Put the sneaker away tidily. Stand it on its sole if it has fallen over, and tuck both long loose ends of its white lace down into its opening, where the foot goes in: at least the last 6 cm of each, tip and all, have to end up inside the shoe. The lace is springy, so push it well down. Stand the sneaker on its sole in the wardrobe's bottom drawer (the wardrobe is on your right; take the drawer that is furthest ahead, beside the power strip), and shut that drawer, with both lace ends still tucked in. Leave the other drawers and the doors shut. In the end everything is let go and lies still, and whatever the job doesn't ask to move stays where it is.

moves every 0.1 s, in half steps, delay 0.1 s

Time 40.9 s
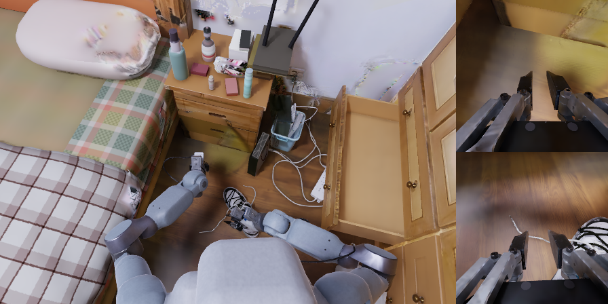C562 R506829334437574524535500594028e625739272 L475827408499574567600500501019e425740289

R465560485500474498500
R463560483500476498500
R469560488500476498500
R471554486500478500500
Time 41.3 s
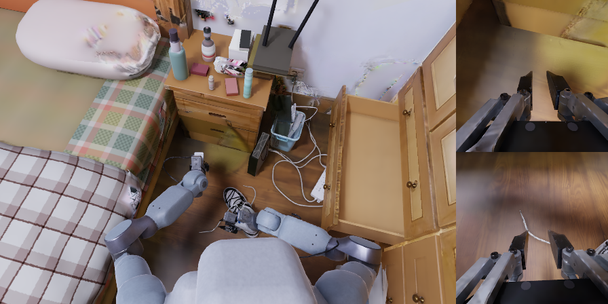C562 R498840331434574512518500598028e617742279 L475827408499574567600500501019e425740289

R478548492500482498500
R483540491500484498500
R488522497500490500500
R492518497500494500500
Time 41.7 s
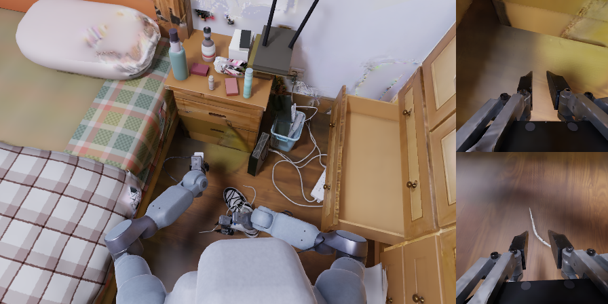C562 R494848329433574504506500600028e609745284 L475827408499574567600500501019e425740289

R490520495500492500500
R486518493500492500500
R490514497500494498500
R492514497500494498500
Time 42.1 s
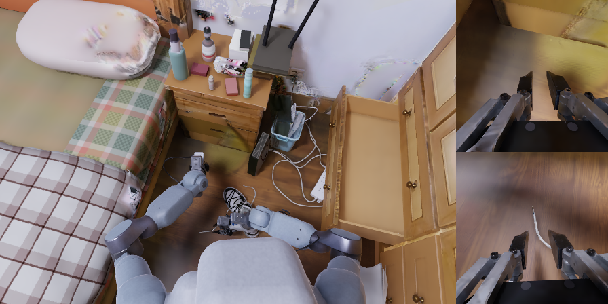C562 R492851328433574501501500600028e606746286 L475827408499574567600500501019e425740289

R490512495502492500500
R490512495502492500500
R492512495
R494506500
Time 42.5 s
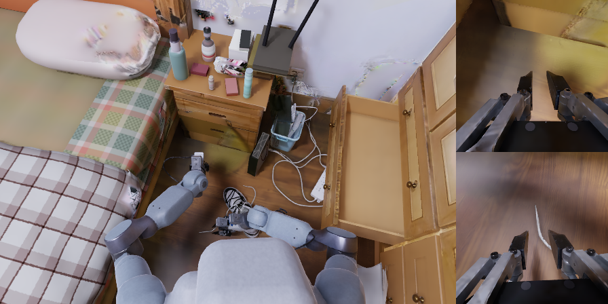C562 R490854327433574498497500600028e603747287 L475827408499574567600500501019e425740289

hold
hold
hold
R496498498
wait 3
R494504500
R490508499500498500500
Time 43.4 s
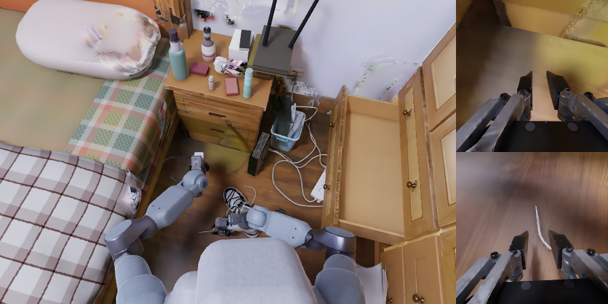C562 R490855327433574498497499600028e602747287 L475827408499574567600500501019e425740289

R490512501
R494512502498498500500
R494512502
R494514504
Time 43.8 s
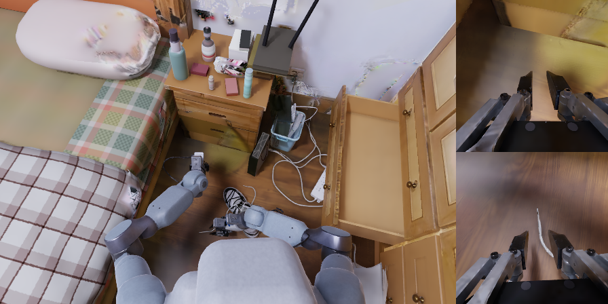C562 R487856327433574496495500600028e599748288 L475827408499574567600500501019e425740289

R494514502500498500500
R494514502
R494512504
R492512501
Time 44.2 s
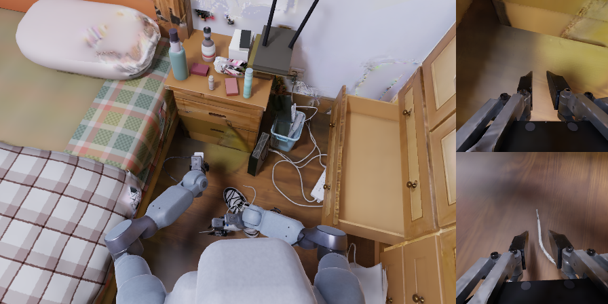C562 R485858327433574496494500600028e595749289 L475827408499574567600500501019e425740289

R492512501500498500500
R494512502
R500514502
R504516500
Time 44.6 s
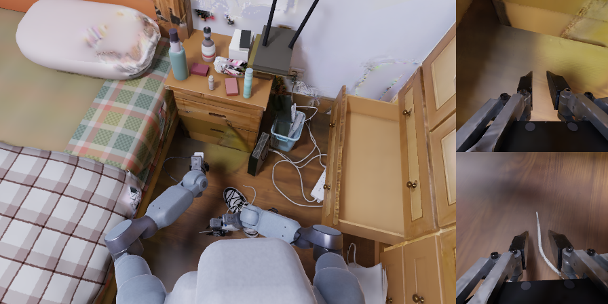C562 R483860327433574495492500600028e592749290 L475827408499574567600500501019e425740289

R504512500
R504514498
R502516498
R502514498
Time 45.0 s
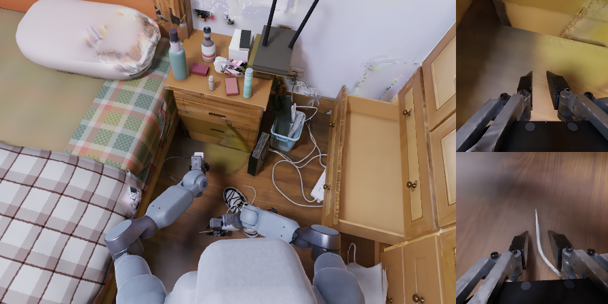C562 R483862327433574495492500600028e591750290 L475827408499574567600500501019e425740289

R500500500
R500500500500500500500
hold
R504504500
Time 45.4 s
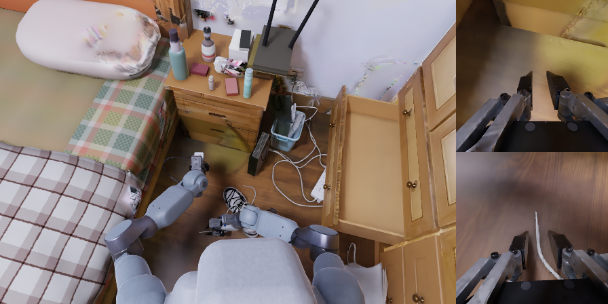C562 R482862327432573495492500600028e590750290 L475827408499574567600500501019e425740289

R502506500
R502508500
R502508498500500500472
R504506498500500498472
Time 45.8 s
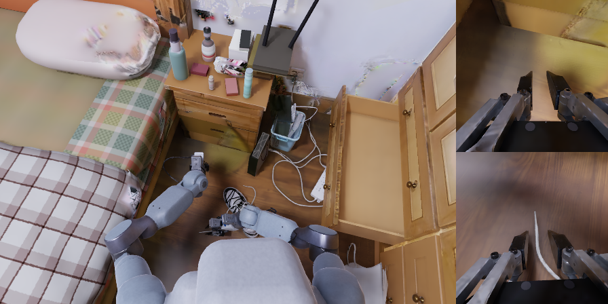C562 R482862328432573495492499600023e590750290 L475827408499574567600500501019e425740289

R506506498500500498483
R504504500
R504504500
R504504500
R508480507500512496498
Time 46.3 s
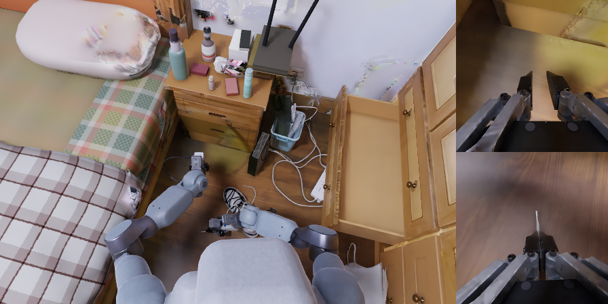C562 R482863327432573495492499600003e591750289 L475827408499574567600500501019e425740289

R511458511502524494498
R505430512504530496498
R493414510504530496498
R500412506502532496498
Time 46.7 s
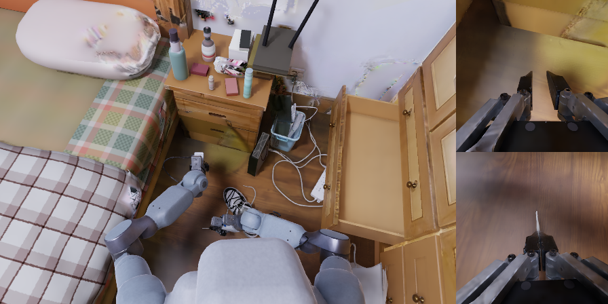C562 R487856331438578508510497599003e599749285 L475827408499574567600500501019e425740289

R510418505500534494498
R526432496499534490498
R532436494499534488498
R541442491497534488498
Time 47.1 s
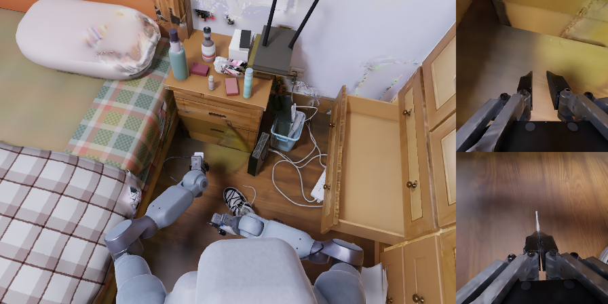C562 R493843332449583524534494594003e607749279 L475827408499574567600500501019e425740289

R541444493497534488498
R548446499499530482498e529424604
R546446495499530482498e513442577
R522464496501516492498
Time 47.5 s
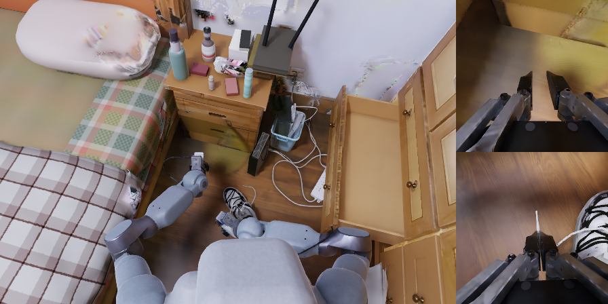C562 R504834331468589532558492581003e613741287 L475827408499574567600500501019e425740289

R498482498
R498496500
R496496500
R496496500
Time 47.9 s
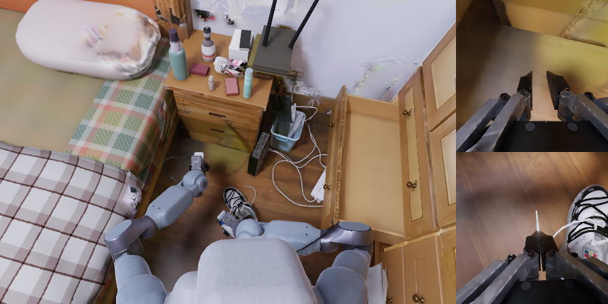C562 R505831331471589534561490579003e613738291 L475827408499574567600500501019e425740289

R496496500
R498496500
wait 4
R518496497496506494498
R538492495493514489498
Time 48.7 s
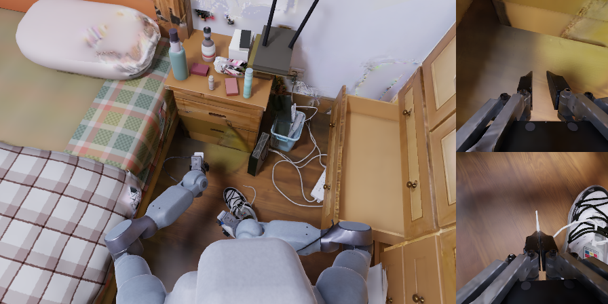C562 R506831330471590533562491578003e613737291 L475827408499574567600500501019e425740289

R556486496491520485498
R569484493489524481498e506474526
R542488497495514488498e500474530
R540490499495514488498
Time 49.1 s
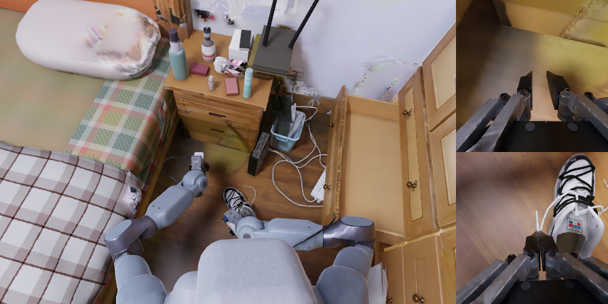C562 R517828329485594530571489569003e615734294 L475827408499574567600500501019e425740289

R561492492489524481498
R564498501487528483498
R558506502485526485498e496476528
R551524510485522487498e491468539
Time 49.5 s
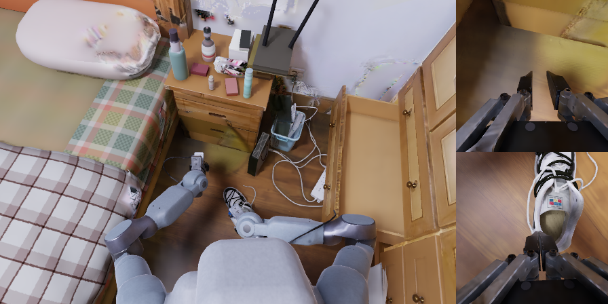C562 R528828327500598522581487557003e614732296 L475827408499574567600500501019e425740289

R540532525491518489498
R525546520494512494498
R511552517498504498498e480492525
R505556514e476488530
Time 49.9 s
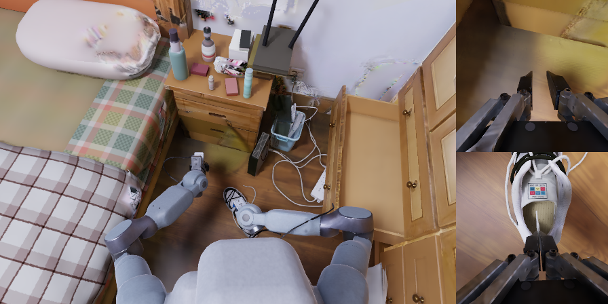C562 R534835330507599515586486549003e612729301 L475827408499574567600500501019e425740289

R509554521
R506554523506500496498
R505554520512500497498e473506512
R501554512518500497498e473508510
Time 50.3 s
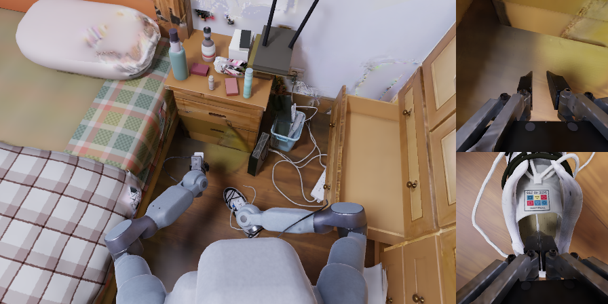C562 R534845335508598518586484548003e608729304 L475827408499574567600500501019e425740289

R503550516522498498498
R503540508516498497514
R506532500510498499510
R502516500506500498508
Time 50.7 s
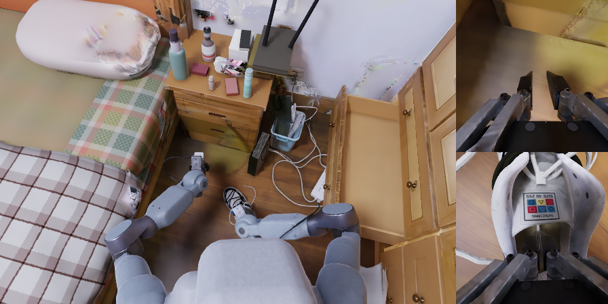C562 R534853338508595532586477546007e603732305 L475827408499574567600500501019e425740289

R501510490
R497500488
R499494486
R495474482
